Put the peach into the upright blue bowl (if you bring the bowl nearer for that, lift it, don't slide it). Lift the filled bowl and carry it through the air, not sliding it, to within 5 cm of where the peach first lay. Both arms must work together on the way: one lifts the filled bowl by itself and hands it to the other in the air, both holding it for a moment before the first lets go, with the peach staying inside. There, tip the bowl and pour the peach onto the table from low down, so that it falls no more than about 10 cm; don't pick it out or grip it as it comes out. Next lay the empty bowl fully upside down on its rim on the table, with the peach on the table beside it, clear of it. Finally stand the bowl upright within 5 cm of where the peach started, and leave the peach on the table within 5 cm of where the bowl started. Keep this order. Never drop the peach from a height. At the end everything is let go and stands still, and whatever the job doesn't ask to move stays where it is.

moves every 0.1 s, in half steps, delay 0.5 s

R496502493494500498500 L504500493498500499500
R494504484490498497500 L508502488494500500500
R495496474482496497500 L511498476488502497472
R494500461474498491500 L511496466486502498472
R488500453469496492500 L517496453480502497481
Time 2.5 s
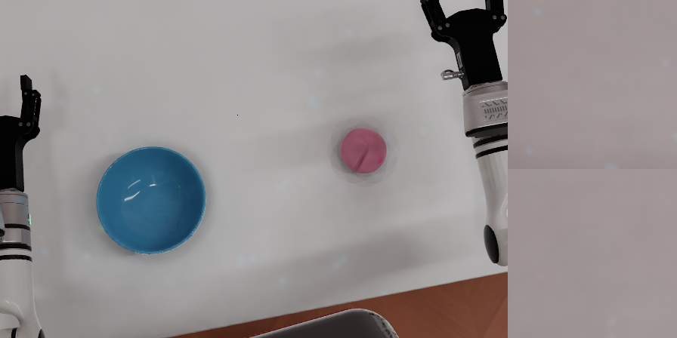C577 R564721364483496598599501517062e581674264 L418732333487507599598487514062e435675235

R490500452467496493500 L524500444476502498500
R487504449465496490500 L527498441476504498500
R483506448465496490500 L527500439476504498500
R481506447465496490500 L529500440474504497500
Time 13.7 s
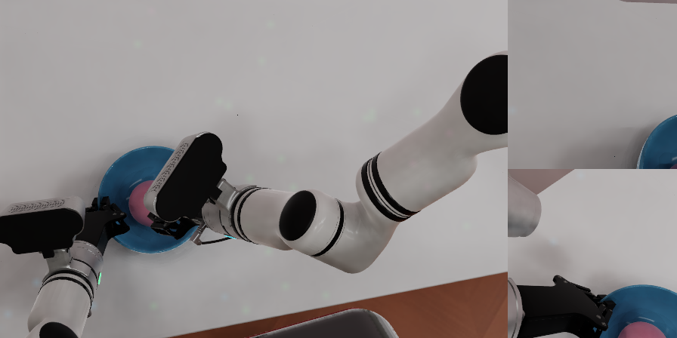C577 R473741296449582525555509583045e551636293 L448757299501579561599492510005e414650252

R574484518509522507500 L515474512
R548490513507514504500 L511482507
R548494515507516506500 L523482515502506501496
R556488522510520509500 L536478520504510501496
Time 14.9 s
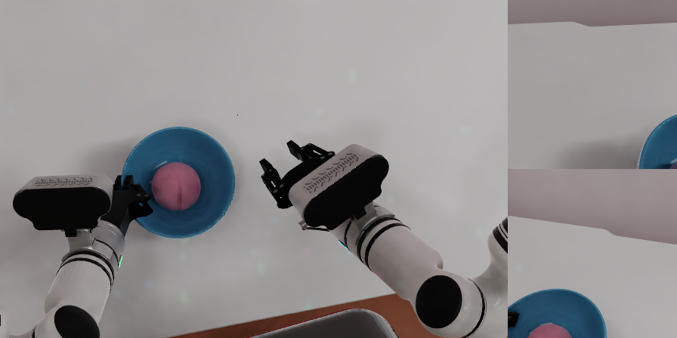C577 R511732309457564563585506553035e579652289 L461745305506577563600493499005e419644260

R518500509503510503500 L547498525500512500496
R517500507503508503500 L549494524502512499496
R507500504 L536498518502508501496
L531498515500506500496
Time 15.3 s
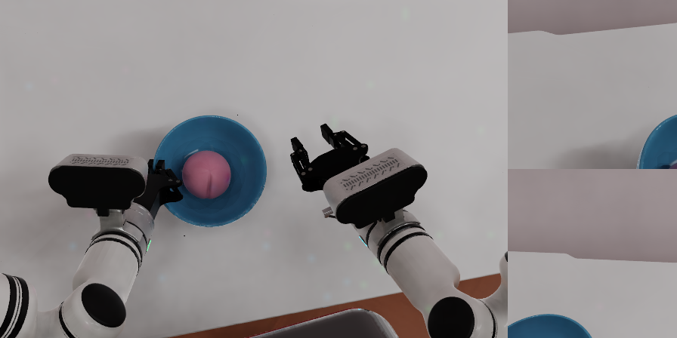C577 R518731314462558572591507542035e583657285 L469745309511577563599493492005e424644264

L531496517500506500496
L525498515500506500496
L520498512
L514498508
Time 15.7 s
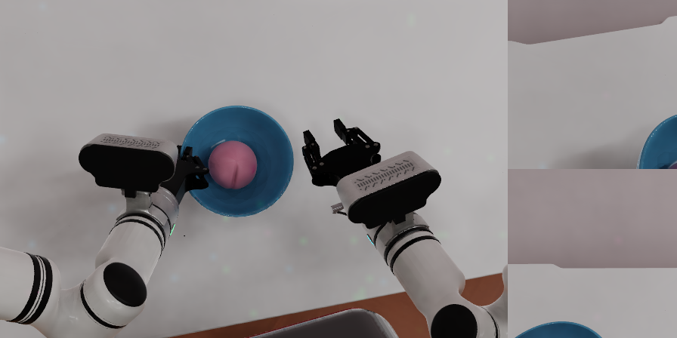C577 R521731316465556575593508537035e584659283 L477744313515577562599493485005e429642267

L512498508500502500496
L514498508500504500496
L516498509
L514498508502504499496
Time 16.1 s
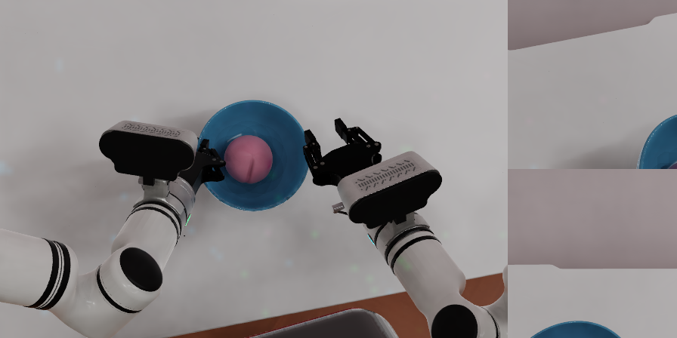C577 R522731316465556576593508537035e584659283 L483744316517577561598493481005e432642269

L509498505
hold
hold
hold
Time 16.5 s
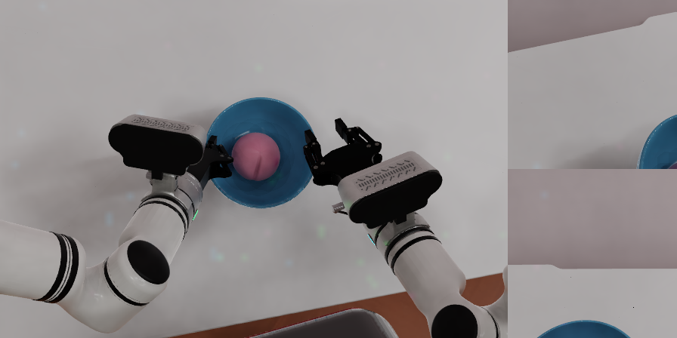C577 R522731316465556576593508537035e584659283 L486744317518577561598493479005e434641270

R497510503
R495522509
R494528513
R492528512502500501500
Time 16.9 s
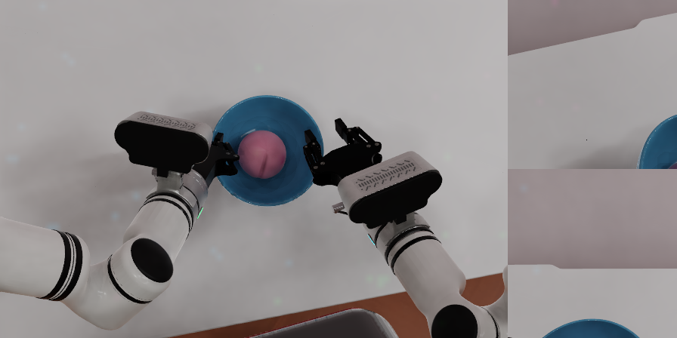C577 R522731316465556576593508537035e584659283 L487744318520576561597493478005e435641270

R492526512
R494522507
R496516507
R497510503
R497510503
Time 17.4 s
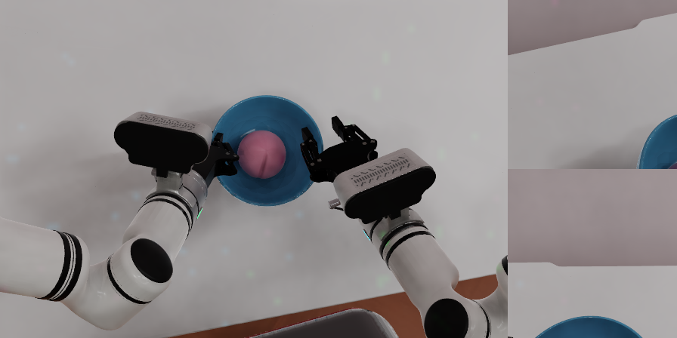C577 R521735318465555576593508536035e583660282 L487744318520576561597493478005e434641270

R496512505
R496512507
R496512505
R497506503500500500465
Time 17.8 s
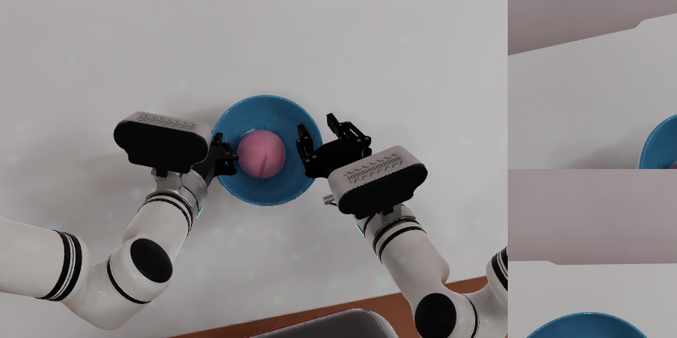C577 R520739320465555576593508537035e582662281 L487744318520576561597493478005e434641270

R498502499500500500465
R500500500500500500478
R502500501500500500494
R502500501500500500495
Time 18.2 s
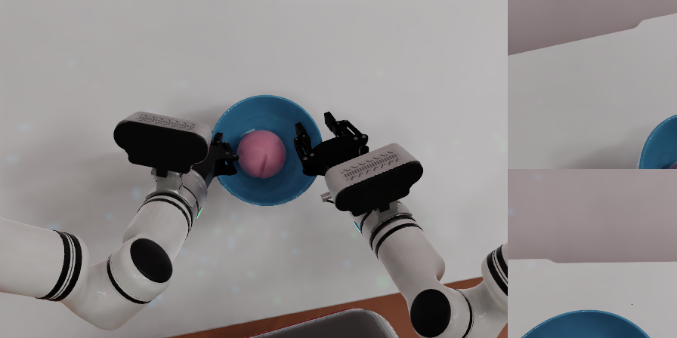C577 R519742322465555576593508536035e581662281 L487744318520576561597493478005e434641270

R500500500500500500495
hold
hold
hold
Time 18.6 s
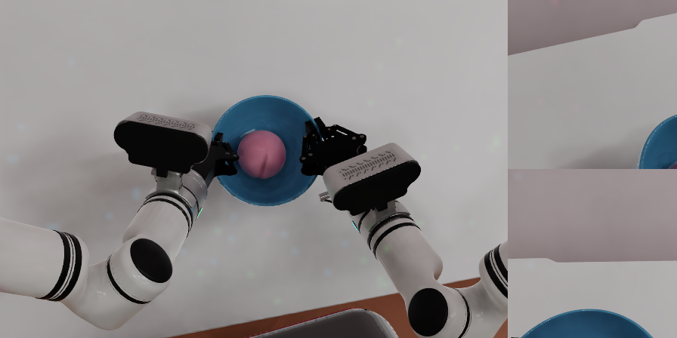C577 R519742321465555576593508537006e581662281 L487744318520576561597493478005e434641270

hold
hold
hold
L500500500500498500530
L500500500500498500530
L502500499498500499523
L502500499498502499506
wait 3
L498486491
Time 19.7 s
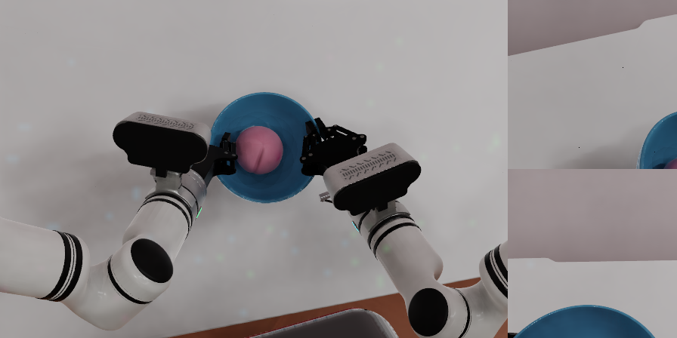C577 R519742321465555576593508537005e581662281 L487744318519577561597493478030e435641270

L496472484
R504500501 L488456474501504502500
R506500502 L482444466503506505500
R504500501 L485462477503504505500
R524506504500498500495 L483480487506514510500
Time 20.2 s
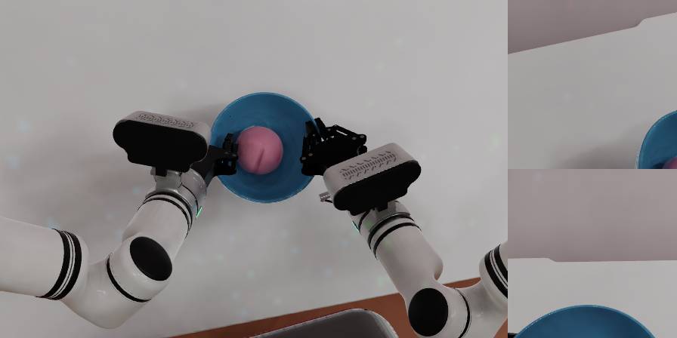C577 R519742321465555576593508537005e581662281 L487743317520577561597493478033e434640271

R545510508499494502495 L477488487508524515500
R569512515500494500495 L472492488510526515500
R576512519501494498495 L475494493510524515500
R569512515501494498495 L479498492506518514500
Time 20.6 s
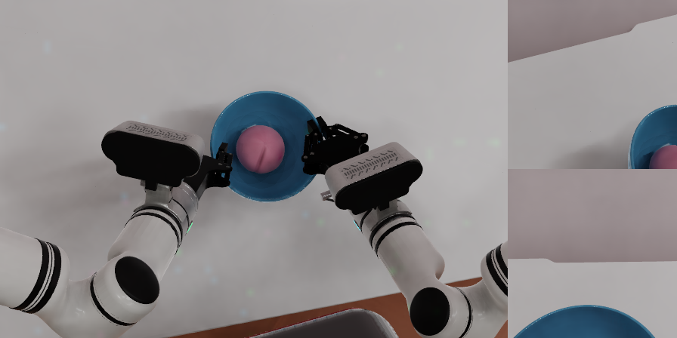C577 R520742322465555576593508537005e582662281 L485735312520576561597495475033e431635271

R569512515501494496495 L481498493507520512500
R570512515501492498495 L481496493509524513500
R567510514502494499495 L477500492507520512500
R553504512507490491495 L478500490508522515500
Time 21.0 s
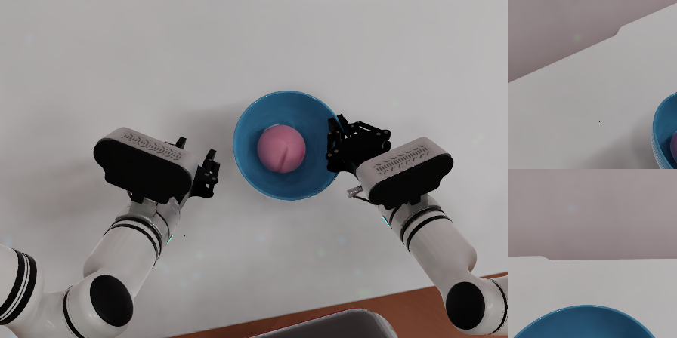C577 R528744323462554575591509540005e588659281 L481733310522574563592506460033e428632271

R542502507510486486495 L474498489509528519500
R523494508516482479495 L471498486511530522500
R505488505521482477495 L470498488513530520500
R491484504521482477495 L473500484515528521500
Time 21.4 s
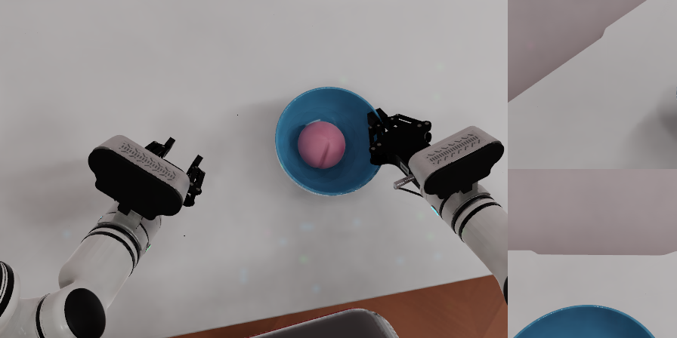C577 R543746327458554573589508545005e596655281 L476732309525573564582518446033e426630270

R489484501521480477495 L469502483515528521500
R489482501521480477495 L472502480513528520500
R489482501521480475495 L469502483515528521500
R485484500521482475495 L471502484515528521500
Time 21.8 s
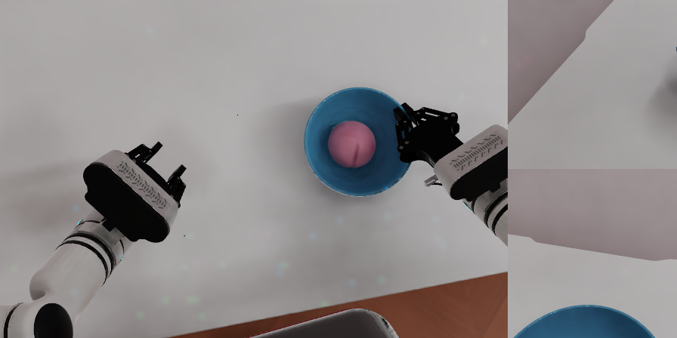C577 R549745328457552574583491555005e598653281 L472731306529571564565534433033e424628269

R484486498521482477495 L472502482515528521500
R479486492521482477495 L472502482515528521500
R480486490521484475495 L472504482515528521500
R476486489521484477495 L472506480515526521466
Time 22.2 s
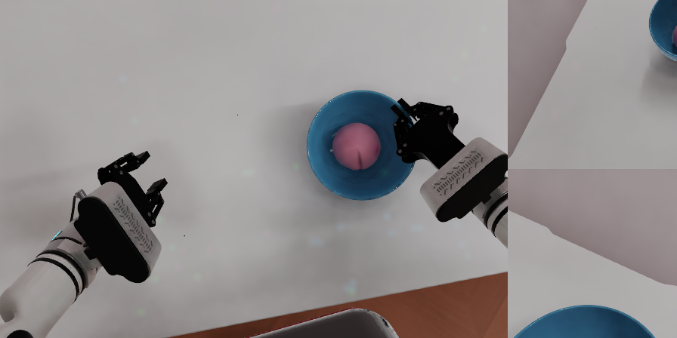C577 R547743328456549575572470562005e597654282 L467731303532569565547549426033e422628268

R476486489521484477495 L475506477517526521466
R476486489521484475495 L478508475517526521478
R477488487521484475495 L480510474518526519500
R477490487521484475495 L480510474518526519500
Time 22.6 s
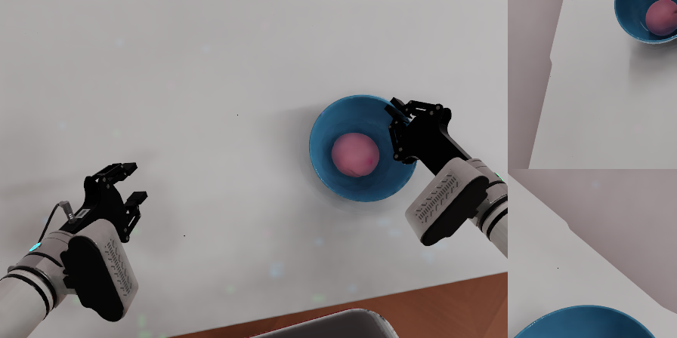C577 R545740327455545577556447564005e594654283 L462731300536566566522563425033e420630266

R475492485520484474495 L479510471517526521500
R475492485520486474495 L478510473517526521500
R475492485520486474495 L478510473515524521500
R476494483520486474495 L483510472517524521500
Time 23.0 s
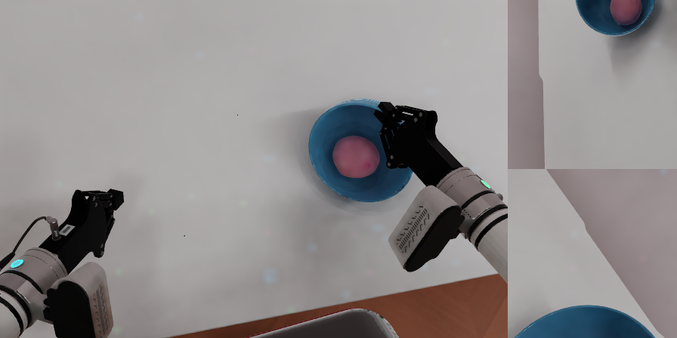C577 R540737325454542578536428559005e590656283 L457732296539563567497574432000e418633264

R476494483520484474495 L489510472519526520500
R478498483518486472495 L496514470519524520500
R479498486518486472495 L500514469519524520500
R478500483518486472495 L507514467518524519500
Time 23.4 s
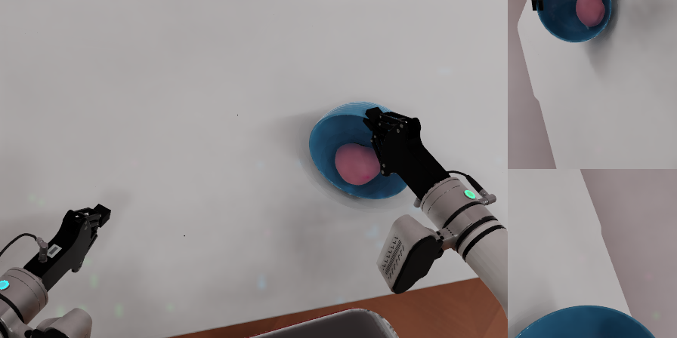C577 R536735323453539579514415550005e586658283 L453734291542561568473579445000e416637261

R480502482520486472495 L505514468519524522500
R478504482518486472495 L507514469519522520500
R479504484518486472495 L507514469519522520500
R481504485518486472495 L507514469519522520500
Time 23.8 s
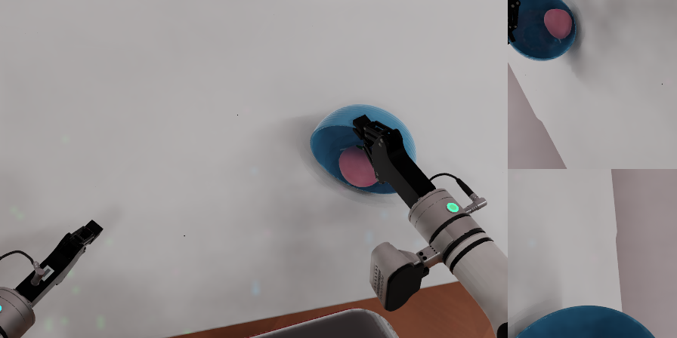C577 R532735319453537580487407536005e580661282 L451735286546557568450580467000e415643257

R485508486518486472495 L506514471518522519500
R490506491511492484495 L503510480509512511500
R490506491511492484495 L503506488505506505500
R491510489515488477495e503510488 L503504490505506505500
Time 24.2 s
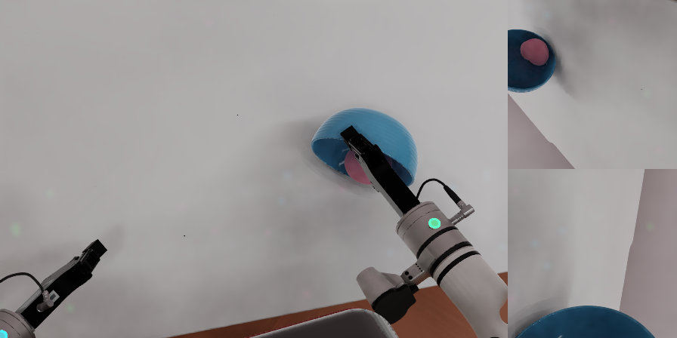C577 R528735316453537580464409520005e575663281 L453738280549554569434574489000e415649253

R492508490511492482495e509510490 L501506490503506505500
R496510491509494484495 L500504494
R496510493510492480495
R492510490509492482495
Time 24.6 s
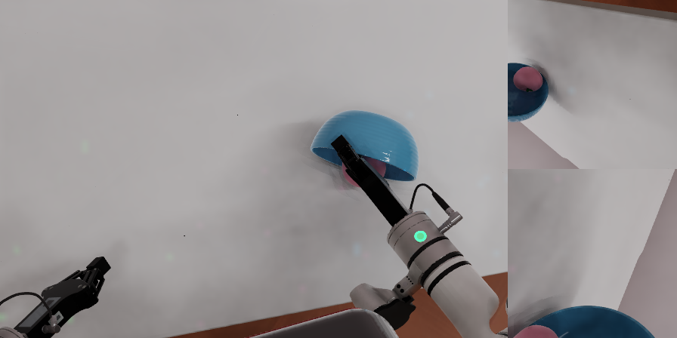C577 R526736314452536580450414509005e572665279 L453739277551553568427568502000e415652250

R492506492510492486495
R493506494507494489495e511508491
R499504496504498495495e514506494
R502502499
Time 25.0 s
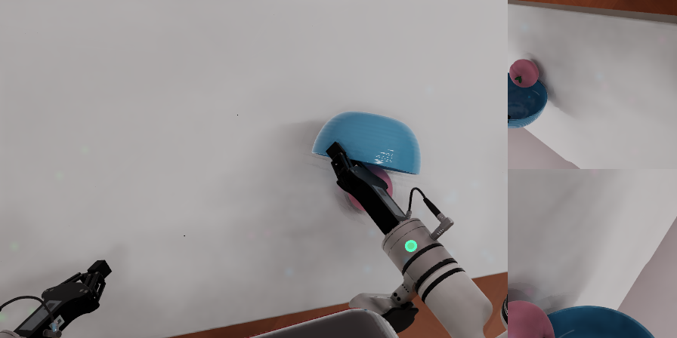C577 R525738312452536580438422498005e572667277 L453740276552552568425566506000e415653250

hold
hold
hold
R502488507
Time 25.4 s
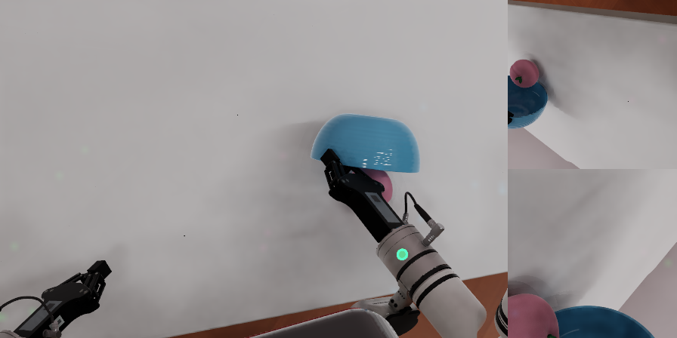C577 R523739311452536580431428491005e571668276 L453740276552552568425566506000e415653250

R503474513501498498495
R503448513505492495495
R503430511510486492495
R493438494515480490495
R484454477518474486495e505486512
R464482457518472486495e498506493
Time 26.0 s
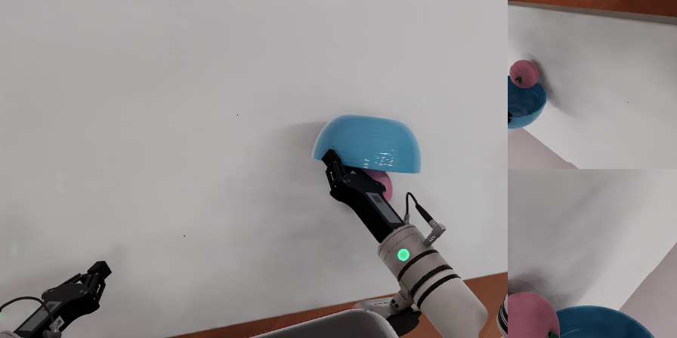C577 R524738311452536580431428491005e572667277 L453740275552553568425566506000e415653250

R456500450518476488495
R464508459508484492495
R462512456508482494495
R455514452513478489495e493518479
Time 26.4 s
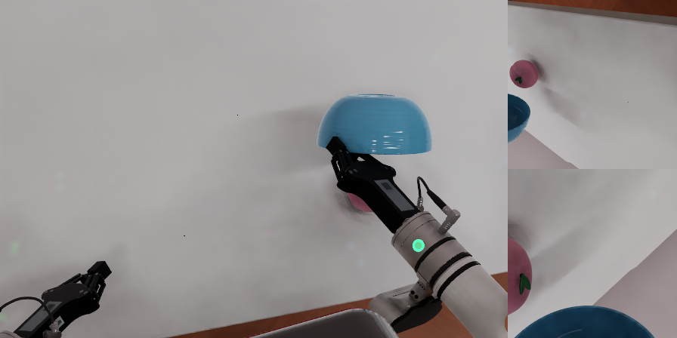C577 R522726309444533576428436474005e572662282 L453740275552553568425566506000e415653250

R458512455510482492495e501516482
R460514456508482492495
R456518450514478487495
R460514456511482491495
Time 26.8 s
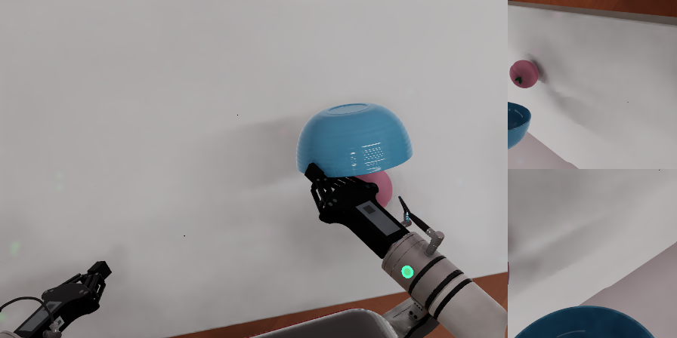C577 R516726302436530571428444459005e570664280 L453740275552553568425566506000e415653250

R462520458511480491495e505514483
R459532453514476487495e509516482
R474524466508484492495
R474530466510482492495
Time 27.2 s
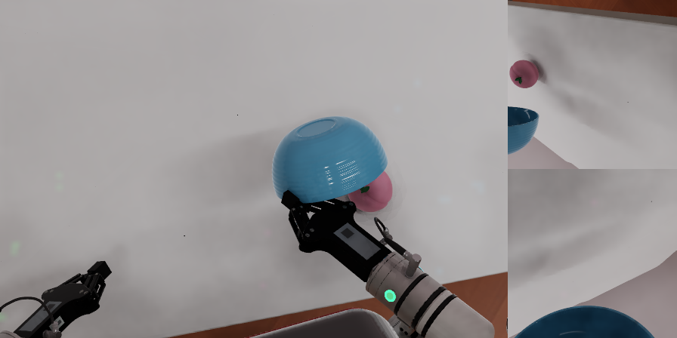C577 R507729292428529563431456442005e568667277 L453740275552553568425566506000e415653250

R467542460516474488495
R461550452517472484495e506516477
R461550452519472484495e511516476
R474556460514476487495
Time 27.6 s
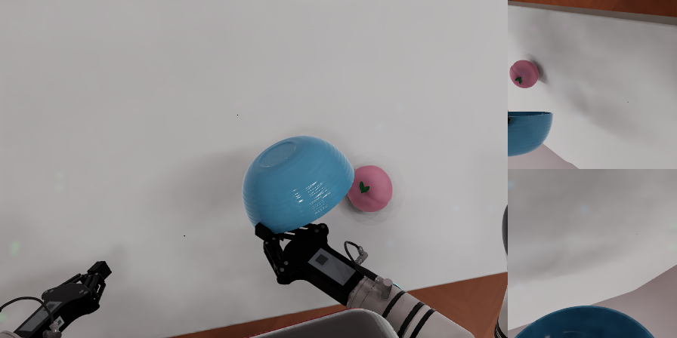C577 R500733285422529556437465430005e567670273 L453740275552553568425566506000e415653250

R476558466511480491495
R482546476505488495495
R490536485503494497495e518518465
R496520493501498498540e520510481
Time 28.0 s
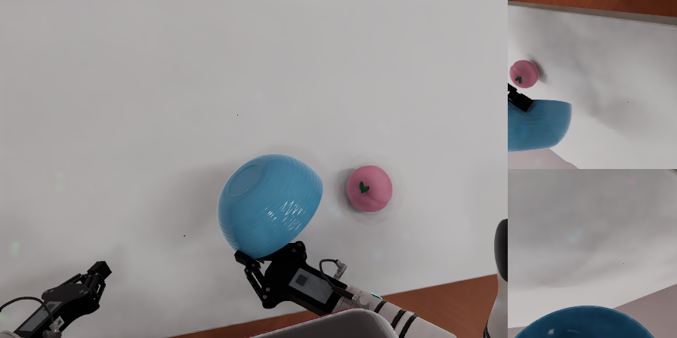C577 R493742277416531544449481416005e566673269 L453740275552553568425566506000e415653250

R505510495499500498540
R502504499500500500540
R501502498500500500529
R501502498500500500516
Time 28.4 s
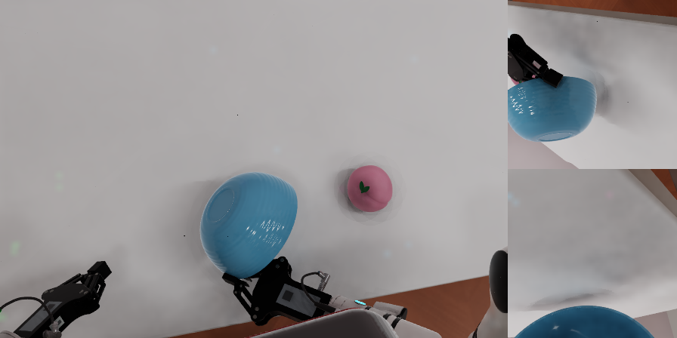C577 R489752273413532538457488411005e566676263 L453740275552553568425566506000e415653250

R499502498498500499507
hold
hold
hold
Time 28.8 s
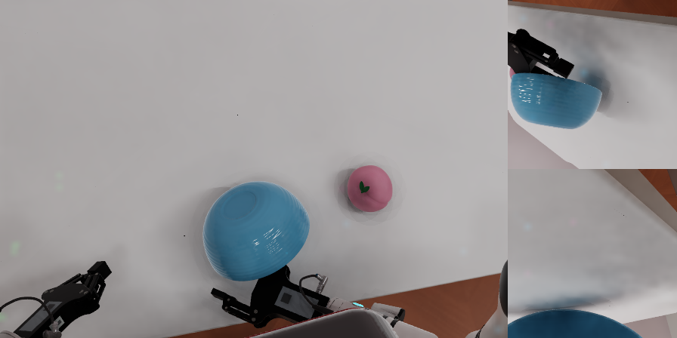C577 R490753273413532538456489411054e568677262 L453740275552553568425566506000e415653250

hold
R508504500501500498500
R514508502500502494500
R532516505499504489500
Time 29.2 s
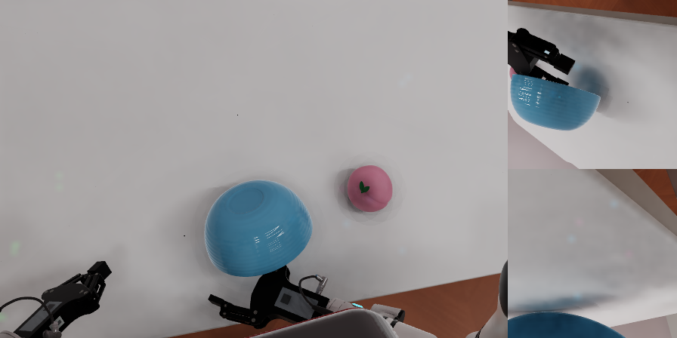C577 R490753272413533538456488411061e568677261 L453740275552553568425566506000e415653250

R543520508498506485500e537492516
R551526510497506481500e545490517
R556528507495506482500
R558528510497506482500
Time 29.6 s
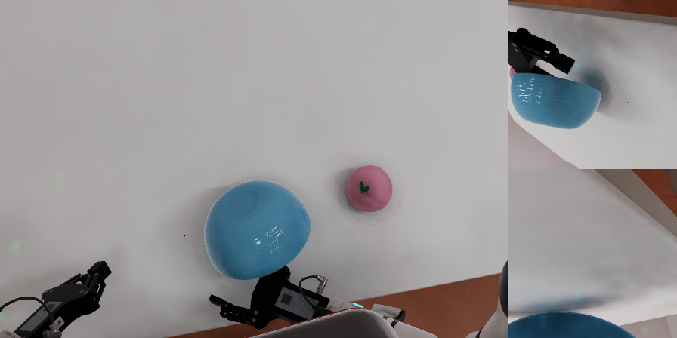C577 R491754272414534538456489411061e569677262 L453740275552553568425566506000e415653250

R556528509497508481500
R554526508497508481500
R552526508497508482500
R550522507498506485500e534492503
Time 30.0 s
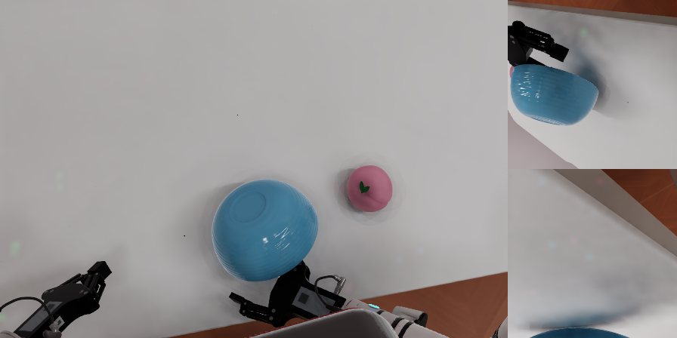C577 R499758273420545540452493413061e575675265 L453740275552553568425566506000e415653250

R543518501497504487500e535494499
R532512498498502491500
R525506492
R522502489
